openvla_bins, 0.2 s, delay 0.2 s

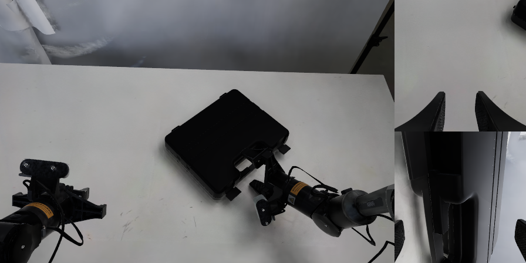R 132 93 765, -58 -31 75, -28 -79 -55, 99. L -238 122 622, 9 -12 99, 99 12 -8, 24. Camera 747, 0 -56 -83

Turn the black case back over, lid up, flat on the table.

124 124 130 130 127 129 210 128 128 128 128 128 128 62
